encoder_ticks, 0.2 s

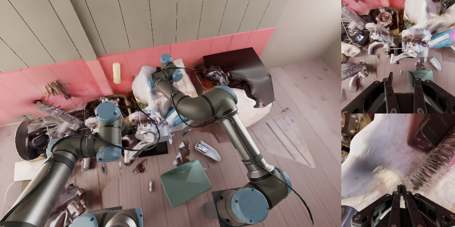R joints -68 -161 -39 -73 90 -17, 850 -100 384, 0 -1 -100, 64 -77 0, 10. L joints -91 -76 -132 -54 92 -11, 380 175 623, 17 3 -99, 17 -99 0, 51. Camera 15 -6 1387, 52 -7 -85, -14 -99 0
1277,222,1607,1223,3074,1852,10,1013,1184,546,1434,3100,1923,51

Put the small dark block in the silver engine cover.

1266,305,1507,1270,3084,1830,0,1013,1184,546,1434,3100,1923,51
